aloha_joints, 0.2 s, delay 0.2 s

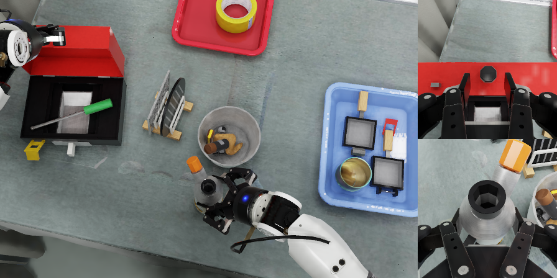R joints -28 -27 58 -99 51 -18 40, 332 -4 115, 21 70 -69, 96 -29 -1, 65. L joints -51 45 -40 -80 -34 29 -63, 557 386 278, 64 12 -76, 19 -98 0, 43. Camera 156 -42 1052, 30 6 -95, 21 -98 0
[-0.899, 0.785, -0.697, -1.392, -0.595, 0.507, -1.092, 0.49, -0.485, -0.466, 1.017, -1.727, 0.891, -0.317, 0.698, 0.73]

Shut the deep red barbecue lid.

[-0.897, 0.759, -0.707, -1.338, -0.600, 0.475, -1.047, 0.50, -0.485, -0.465, 1.017, -1.726, 0.892, -0.318, 0.697, 0.27]
